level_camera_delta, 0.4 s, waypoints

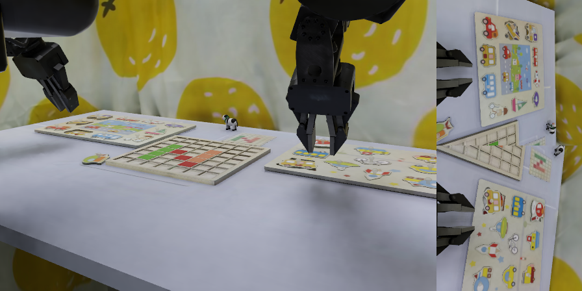R 154 151 603, 18 86 47, 93 1 -37, 25. L -304 131 838, 26 86 43, 85 0 -52, 20. Camera 218, 0 25 97, 100 0 0

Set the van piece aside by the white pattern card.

R477523553500479499501 L500500500500500500502
